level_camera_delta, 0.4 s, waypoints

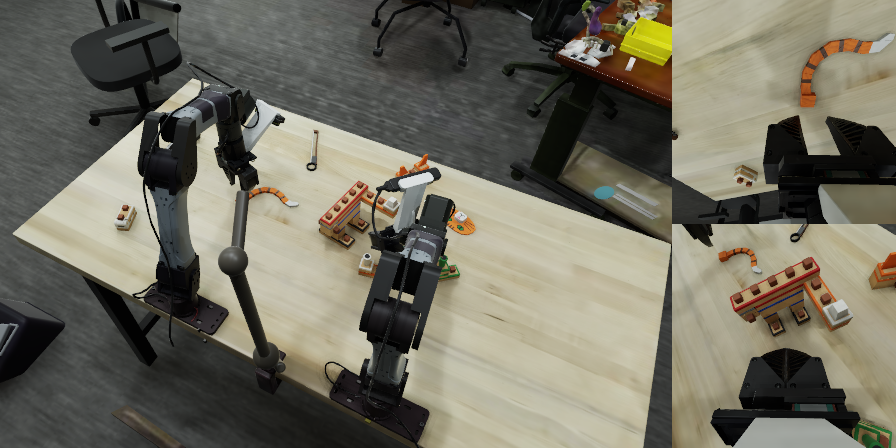R 100 964 752, -46 62 63, 86 16 48, 0. L -249 990 939, 1 100 -4, 68 -4 -74, 46. Camera 1064, 0 78 63, 100 0 0

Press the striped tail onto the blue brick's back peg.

R475504538521486493500 L501478500505500499501
